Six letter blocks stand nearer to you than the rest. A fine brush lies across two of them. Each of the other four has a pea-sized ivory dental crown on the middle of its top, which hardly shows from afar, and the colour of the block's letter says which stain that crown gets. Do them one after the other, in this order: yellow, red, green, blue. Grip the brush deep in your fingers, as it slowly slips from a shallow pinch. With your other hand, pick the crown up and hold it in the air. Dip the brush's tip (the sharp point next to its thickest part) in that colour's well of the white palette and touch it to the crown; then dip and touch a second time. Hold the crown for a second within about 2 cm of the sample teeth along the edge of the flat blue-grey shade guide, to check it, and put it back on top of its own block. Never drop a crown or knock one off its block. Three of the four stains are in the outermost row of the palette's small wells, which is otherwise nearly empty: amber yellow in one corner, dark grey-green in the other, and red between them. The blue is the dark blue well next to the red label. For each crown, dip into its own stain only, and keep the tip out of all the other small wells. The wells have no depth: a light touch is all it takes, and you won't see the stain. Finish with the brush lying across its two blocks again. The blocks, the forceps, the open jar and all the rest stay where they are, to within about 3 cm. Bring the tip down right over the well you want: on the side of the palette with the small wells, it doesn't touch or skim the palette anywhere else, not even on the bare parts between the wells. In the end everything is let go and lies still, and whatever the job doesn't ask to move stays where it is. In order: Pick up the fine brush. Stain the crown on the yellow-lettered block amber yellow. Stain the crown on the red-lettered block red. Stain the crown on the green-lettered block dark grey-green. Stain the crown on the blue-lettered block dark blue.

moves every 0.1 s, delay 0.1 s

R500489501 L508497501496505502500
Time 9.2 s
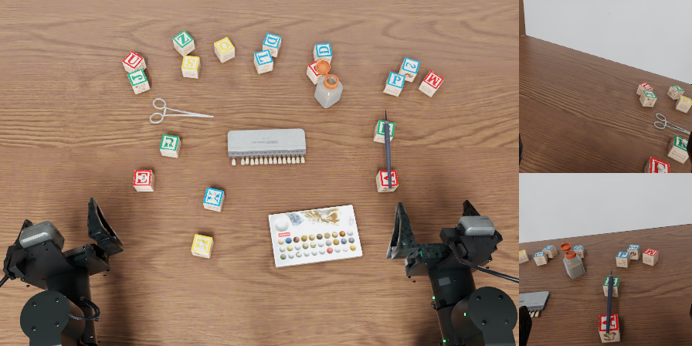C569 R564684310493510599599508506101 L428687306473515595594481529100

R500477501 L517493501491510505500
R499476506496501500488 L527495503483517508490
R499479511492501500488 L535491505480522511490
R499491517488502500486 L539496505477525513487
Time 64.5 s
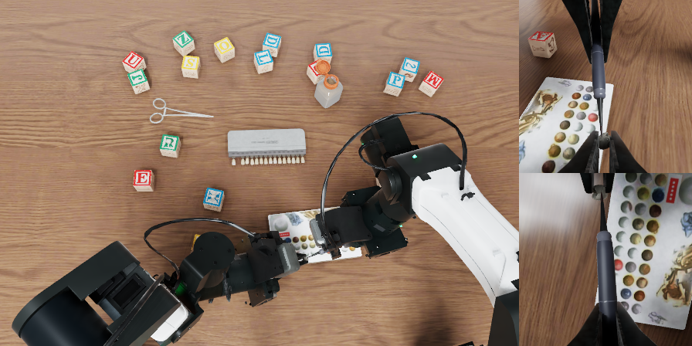C569 R535712299470594484467505594008 L519712294590534526528499404008

R498474505513499504492 L501496501
R502477507509499503492 L501484512503500499492
R507487508503499501492 L500476522503500500492
R511495509 L493475532502498504492
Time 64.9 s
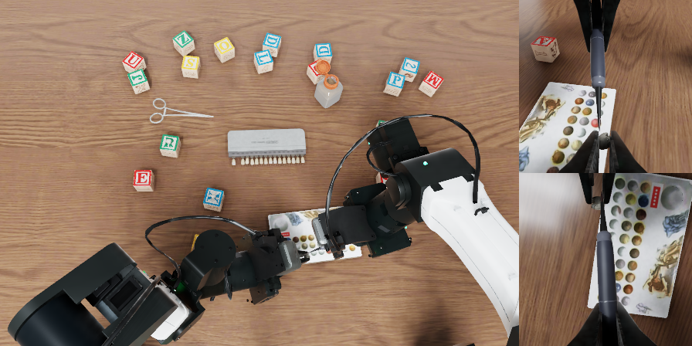C569 R535707300468594491467498595008 L520710295590534527529500404008

R513497511 L487480539501497508492
R507499513503498499492 L480486546499493514492
R500498520508498498492 L474493550498491518492
R488500519510499494492 L471505553495491522492
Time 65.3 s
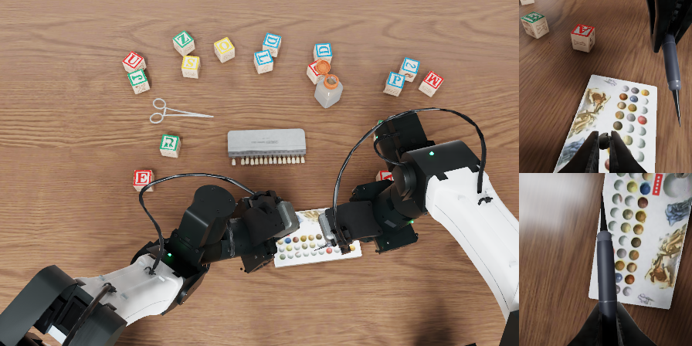C569 R537708301468594489468501595008 L516707307584546530535498406008

R480502514509499491492 L469516556492491525492
R474503509508501489492 L468519558492491526492
R474504509508504488492 L466519558491491526492
R477503510508505489492 L468514556493492524492
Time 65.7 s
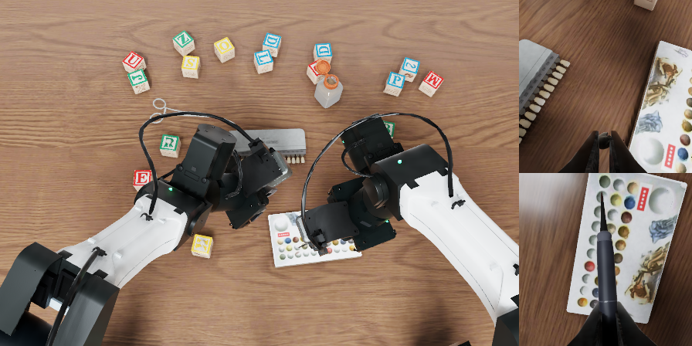C569 R531710304475597495463495593008 L507710323565570530546495411008

R480503511508506489492 L470512554495492523492
R492510505504506491492 L475518539496494518492
R500516499501505492492 L480524526497496514492
R505514499500504494492 L483533509496498509492
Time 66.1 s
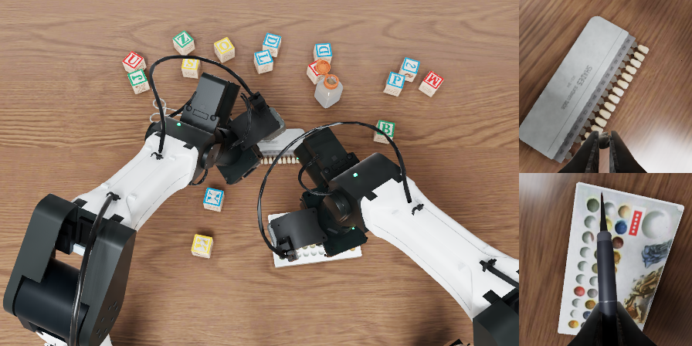C569 R523713304487599500463495593008 L499712342543585530555501416008

R505512498500502496492 L486539498496499506492
R504507501 L493531493496500504492
R503503501 L497527484493500504492
R503502501 L497523483492500503492
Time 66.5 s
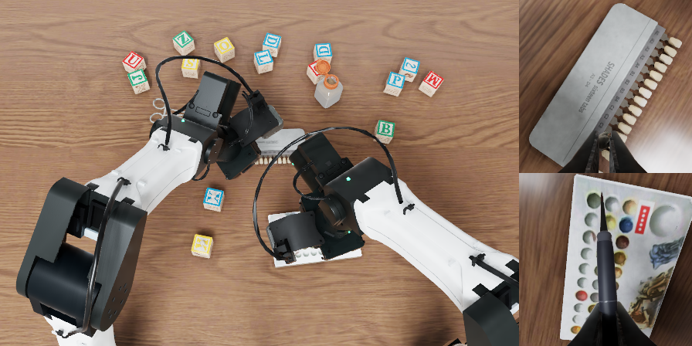C569 R524716303490599500465496594008 L498717345540586532556505417008

R502502501 L495521485493500503492
R502502501 L496521485493500503492
R502502500 L495521485493500503492
R502501500 L496521485493500503492
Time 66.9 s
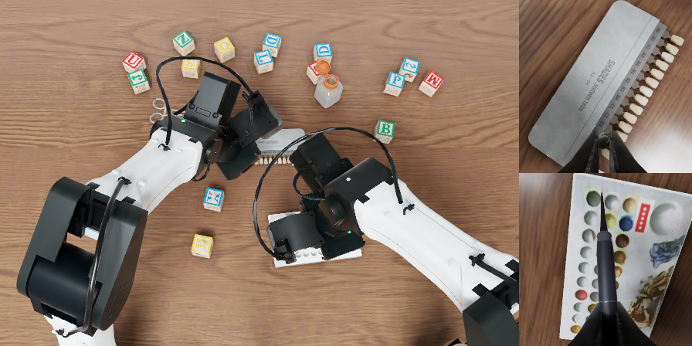C569 R524717303490600501465496594008 L498717345540586532556505417008

L496521485493500503492
L497518487494500502492
L497511492496500502492
L498504496
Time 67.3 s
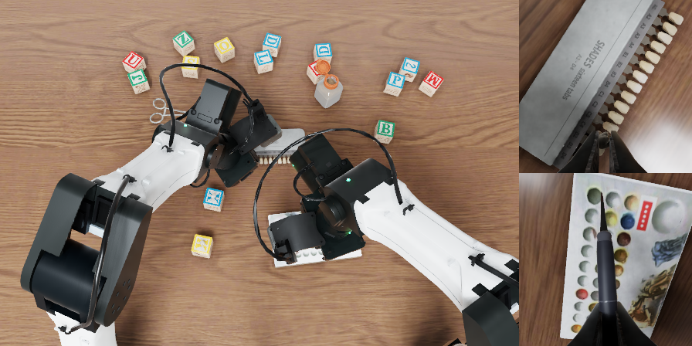C569 R525717303491600501465496594008 L497722342538588528556502417008

hold
hold
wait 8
L498474506503501497492
L494448511507501494492
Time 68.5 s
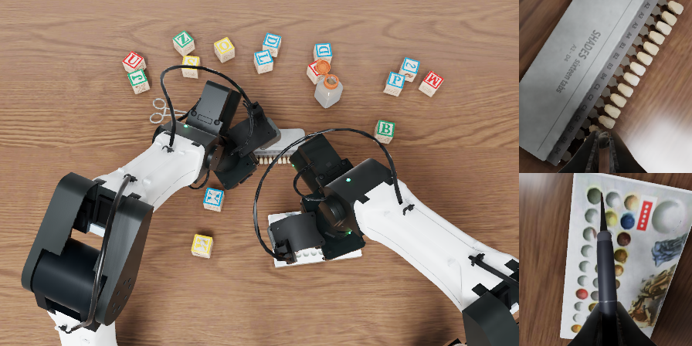C569 R525717303491600501465496594008 L496723341537590525556501417008

L474440512507500498492
L457434515509500503492
L439450510506500508492
L430467504502502513492
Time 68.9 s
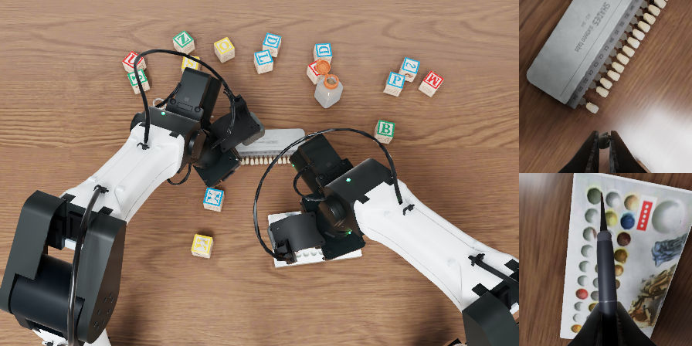C569 R525717303491600501465496594008 L486713338532592521557498418008

L425477500500503516492
L423478501500504517492
L431488502499504515492
L438499502497505514492
